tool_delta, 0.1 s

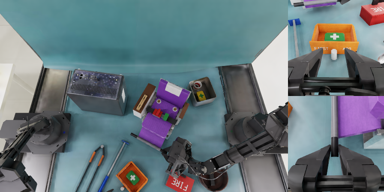R 91 809 96, -62 71 34, 47 -1 88, 11. L -119 792 -71, 68 29 67, 70 0 -71, 39. Camera 860, 0 91 42, 100 0 0

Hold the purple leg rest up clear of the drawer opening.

R528491471502507501495 L500500500500500500499
